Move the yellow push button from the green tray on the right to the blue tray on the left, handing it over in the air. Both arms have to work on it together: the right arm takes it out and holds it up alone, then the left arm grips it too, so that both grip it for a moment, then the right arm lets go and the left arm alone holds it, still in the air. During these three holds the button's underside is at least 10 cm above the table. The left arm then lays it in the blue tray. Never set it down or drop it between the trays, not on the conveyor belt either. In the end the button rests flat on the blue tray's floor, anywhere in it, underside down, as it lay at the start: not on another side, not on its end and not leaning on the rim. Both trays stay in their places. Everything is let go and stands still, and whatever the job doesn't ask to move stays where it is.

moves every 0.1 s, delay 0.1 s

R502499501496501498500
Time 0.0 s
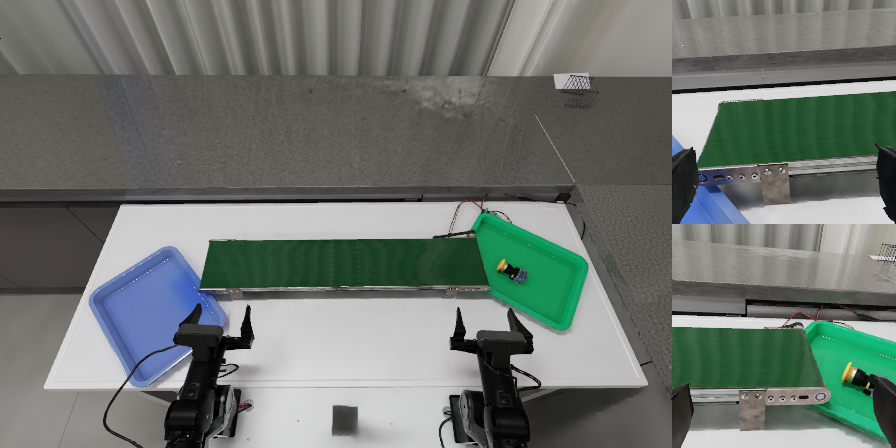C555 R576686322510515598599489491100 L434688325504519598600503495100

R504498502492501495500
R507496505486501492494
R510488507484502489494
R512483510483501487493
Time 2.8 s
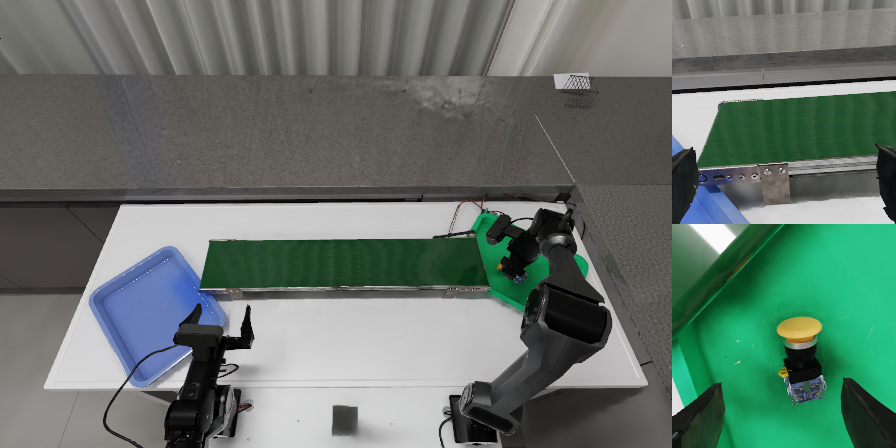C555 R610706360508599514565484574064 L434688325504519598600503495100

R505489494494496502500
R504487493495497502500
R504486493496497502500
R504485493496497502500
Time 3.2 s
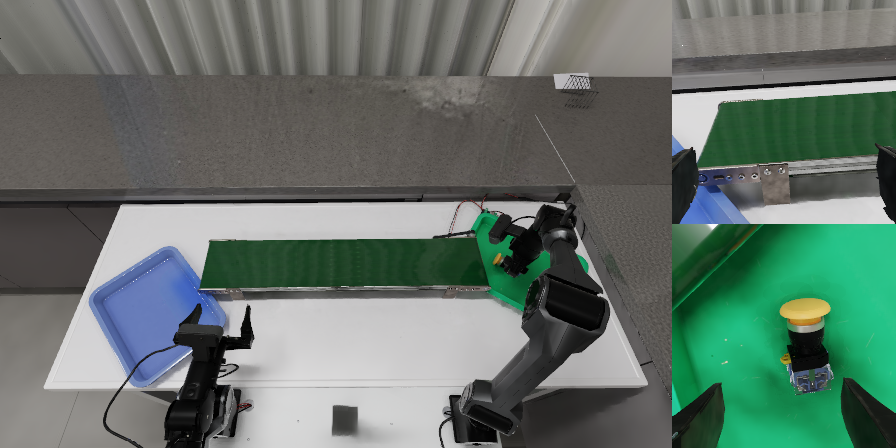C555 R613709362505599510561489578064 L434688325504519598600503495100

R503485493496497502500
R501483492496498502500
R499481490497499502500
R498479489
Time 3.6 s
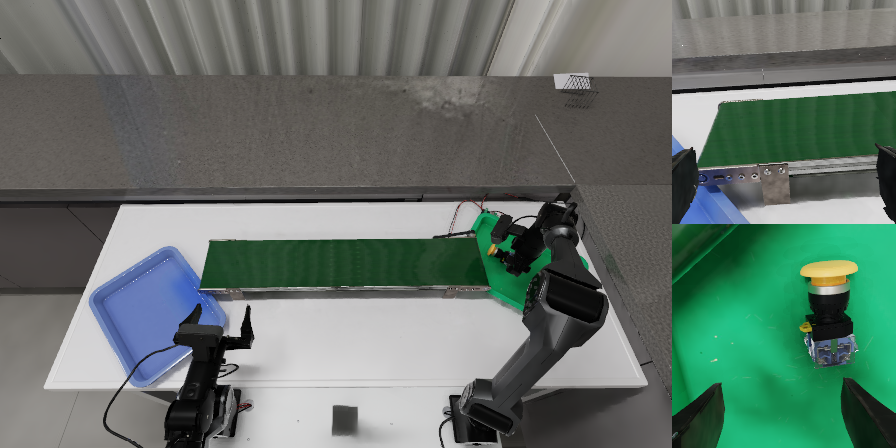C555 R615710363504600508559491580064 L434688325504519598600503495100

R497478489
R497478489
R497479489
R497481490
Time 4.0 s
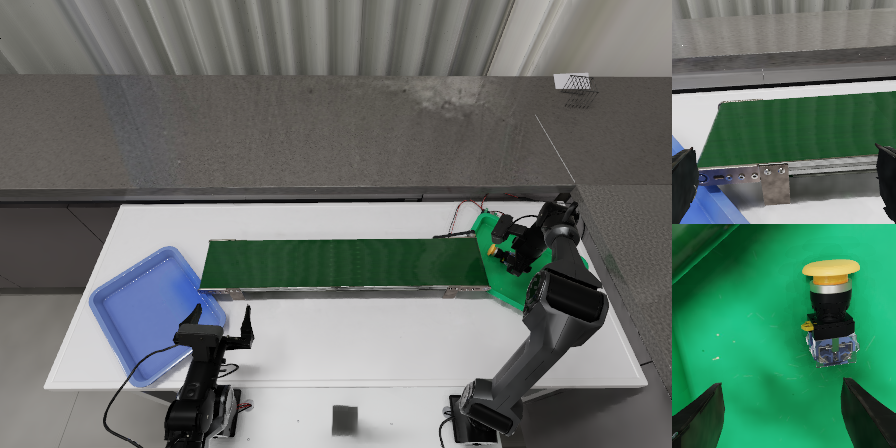C555 R615709362503600507559493581064 L434688325504519598600503495100

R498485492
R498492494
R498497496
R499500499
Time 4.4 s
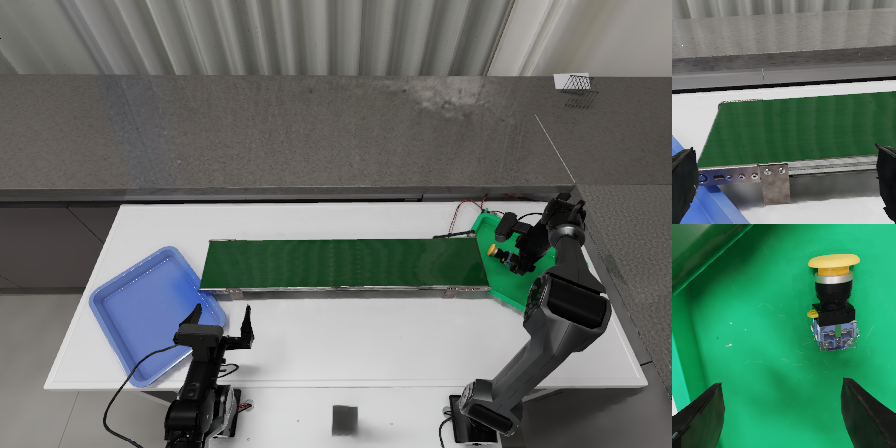C555 R614705360503600506559493581064 L434688325504519598600503495100

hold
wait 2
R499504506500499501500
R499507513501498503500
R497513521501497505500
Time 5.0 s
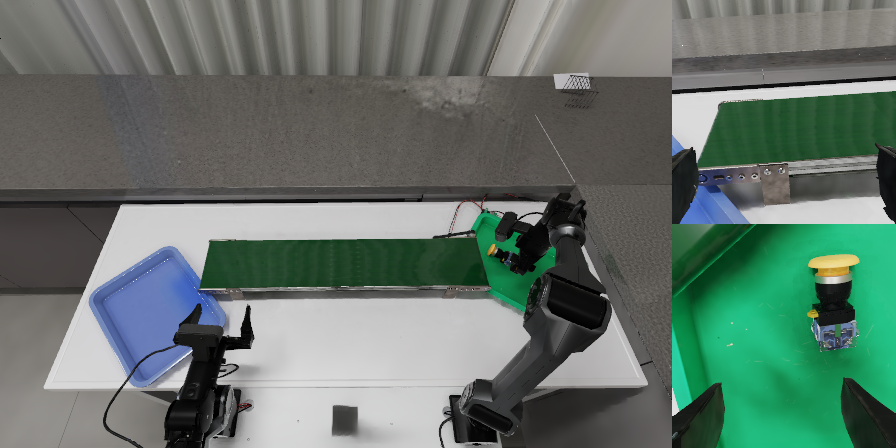C555 R614705361502600507559493581064 L434688325504519598600503495100

R496519526501496506500
R495523527500495507500
R494525527500495507500
R494518518500496505500
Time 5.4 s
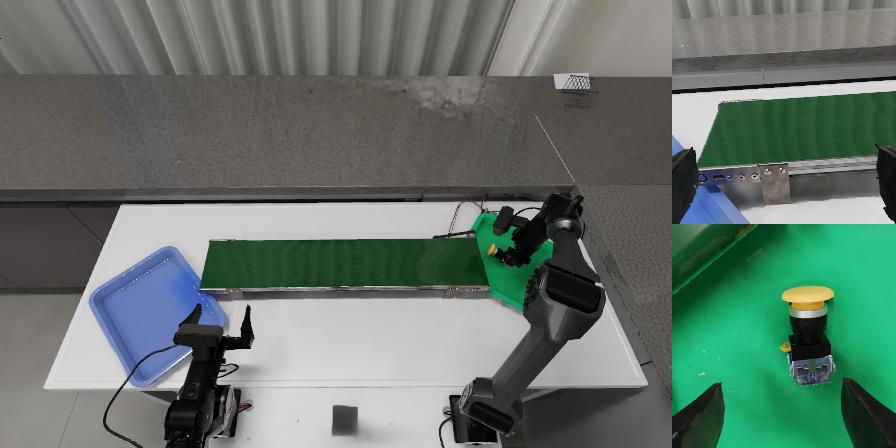C555 R614710369496600508556495583064 L434688325504519598600503495100

R493517514499497504500
R494517512499497504500
R494517512499498504500
R493513508499498503500
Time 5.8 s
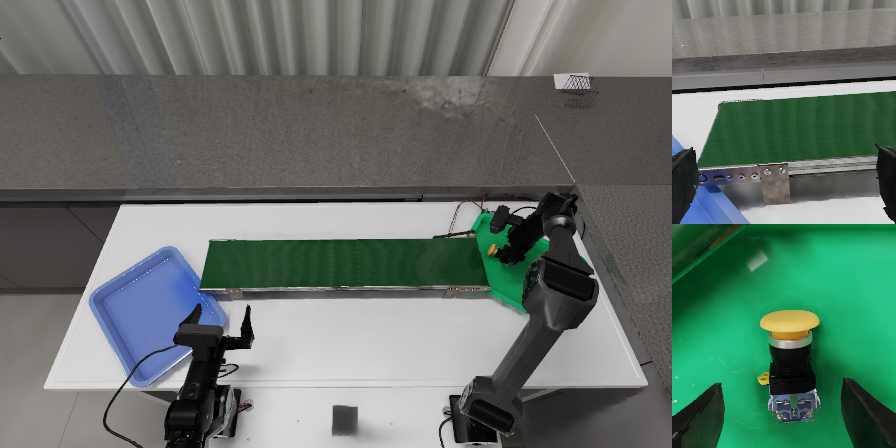C555 R614716374492599508554498584064 L434688325504519598600503495100

R493511506
R493509505499498502500
R494509506
R494509505
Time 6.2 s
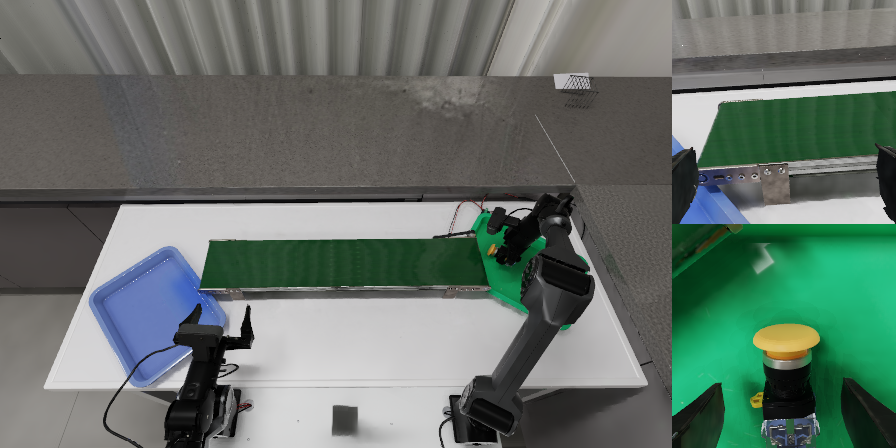C555 R613720375490599506553500585064 L434688325504519598600503495100

R494509505
R494509505500499502500
R494509506
R495506505
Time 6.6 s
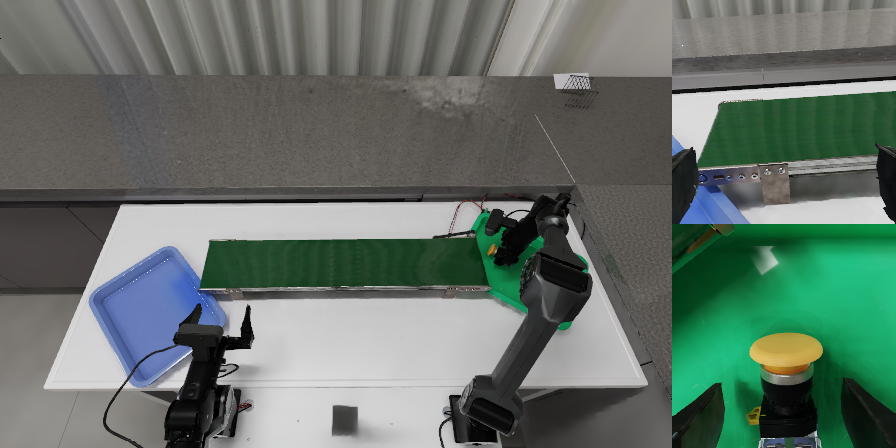C555 R613723375488599504553503585064 L434688325504519598600503495100

R496502505
R496500505
R496500505
R496500504
R496500504
R497500503
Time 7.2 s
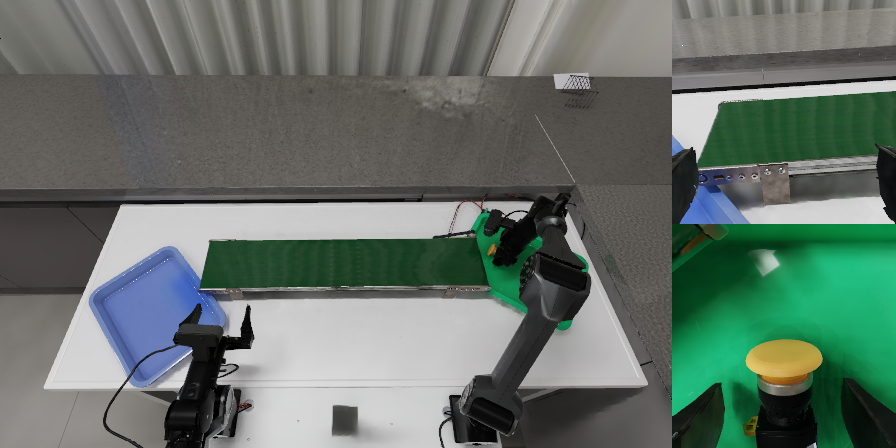C555 R612724376487599505553503585064 L434688325504519598600503495100

R498500502
hold
hold
hold
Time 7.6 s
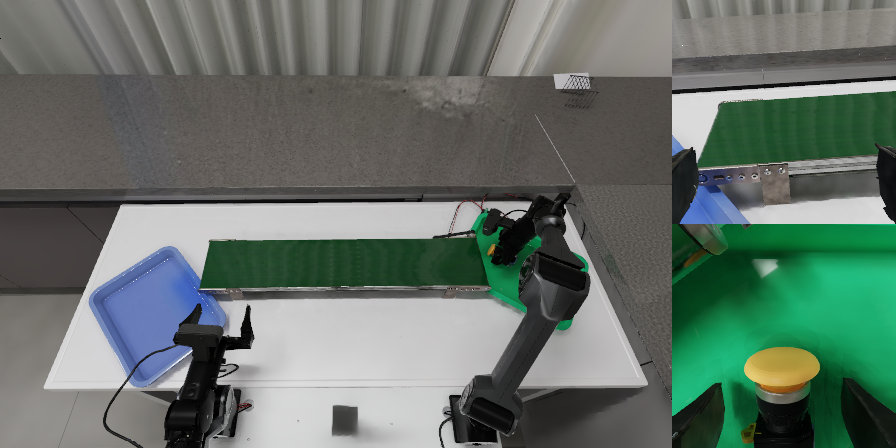C555 R612724377487599505553502585064 L434688325504519598600503495100

hold
R500500500499500500460
R500500500500500500460
R500500500500500500460
R500500499499500500469
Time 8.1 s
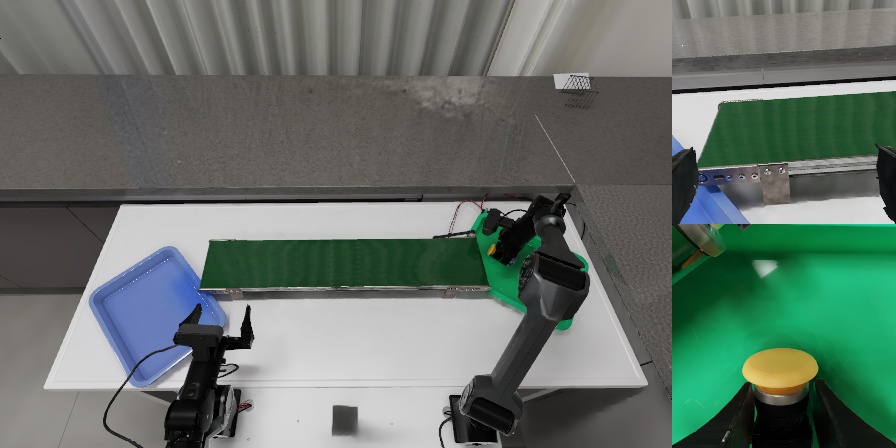C555 R612724377487599506552502585030 L434688325504519598600503495100

R500500499499500500472
R500500499499500500472
R500500499500500500472
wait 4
R500492498501501500490 L503497502500502501500
R501483498503501499490 L505493504500504502500
R499470498506501498490 L510488508500506503500
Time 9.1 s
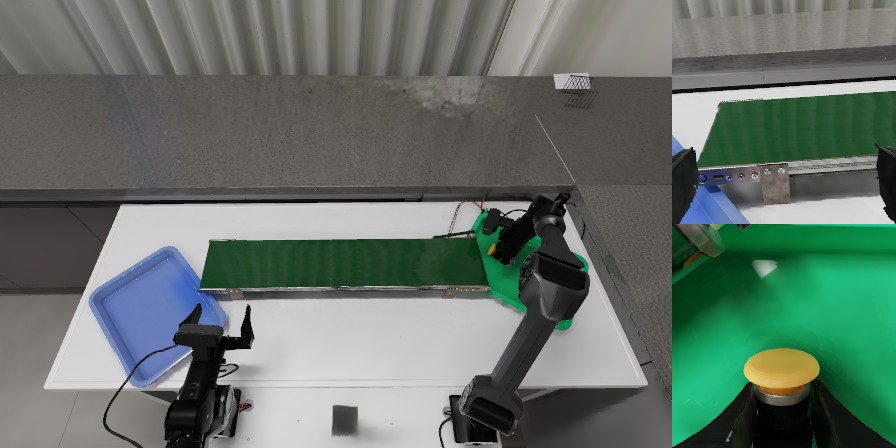C555 R612723377488599506552502585029 L434689325505520598600504494100

R497459500508502497490 L513480511501508504500
R492455502509509497490 L515474513503509505500
R488456504509516498490 L516467515505510505500
R481460505508521499490 L517463517506510505494
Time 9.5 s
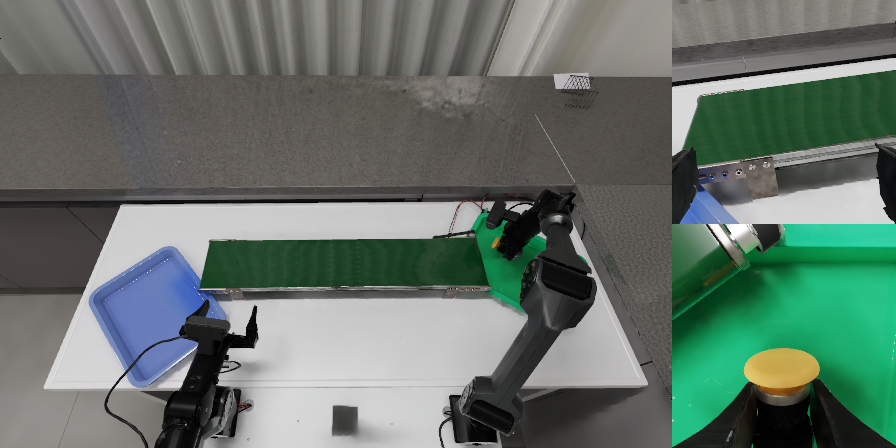C555 R610712377491599513556494583029 L438690327511526596599507486100

R478463508508522500490 L518463518507509505494
R474467509508522500490 L519465519507509505495
R472470510508522500490 L520466519507509505500
R469474510508522500490 L521467519508509504500
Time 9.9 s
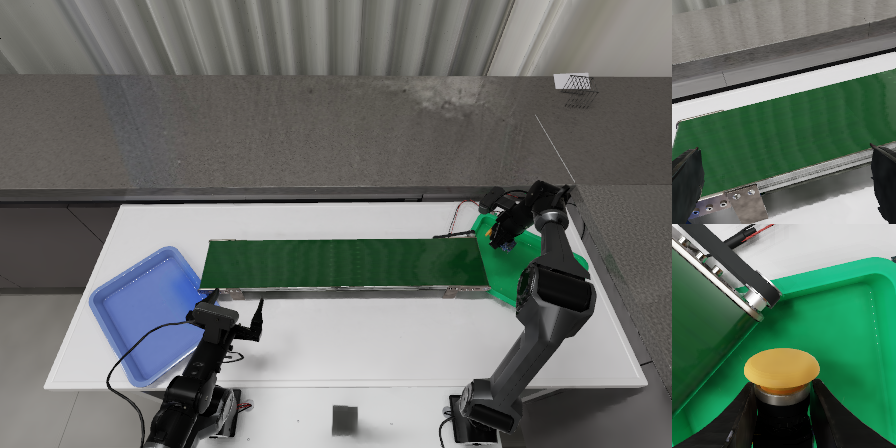C555 R601701378494598520573491567029 L443686331519528594596512477094

R468476511508522501490 L521468520508509504500
R467479512508522502490 L522470520508509504500
R467481512508522502490 L523471520508509504500
R466484512508522502490 L524472519508509503494
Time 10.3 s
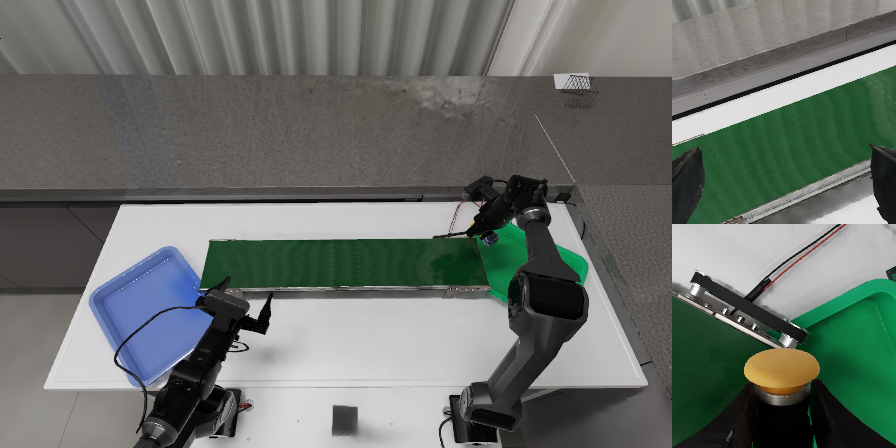C555 R588694380498597525588490546029 L449683336527529592592519466093

R465485511508522503490 L525472519508508503494
R464487511508522503490 L525473519508508503495
R464487511509522504490 L525474519508507502500
R463488510509522504490 L525475519508507501500
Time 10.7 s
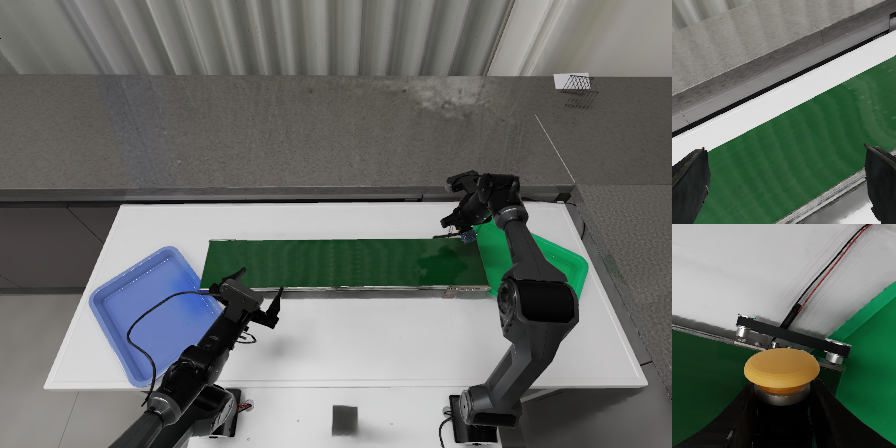C555 R574691381501596527597492524029 L456682340535530589587525457086

R463489509510522505490 L525476519508507500500
R463489509510522505490 L526476518508507500500
R463490508510522505490 L528477517508507500500
R463490508510522506490 L528477516509507500494
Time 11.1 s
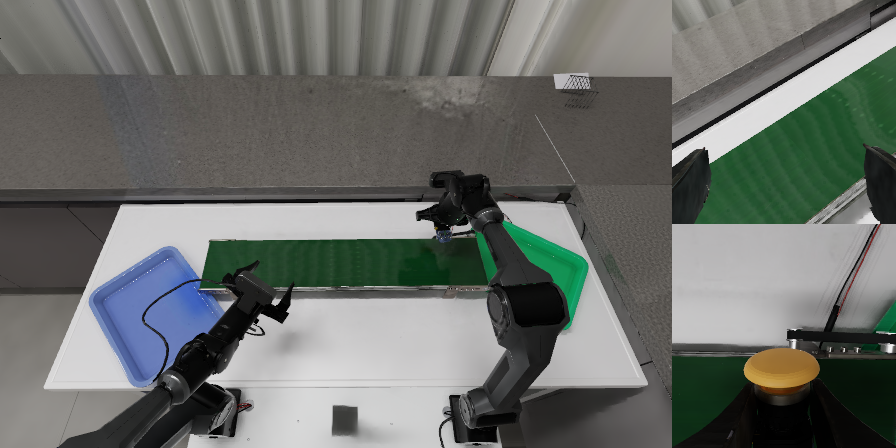C555 R562690380503595530600496503029 L462683343540532586583529452086

R463490507511521506490 L528478516509506500494
R463490506511521507490 L527480516508506499495
R462491506512520507490 L527479516509506499500
R462491504512519507490 L528479515509506499500
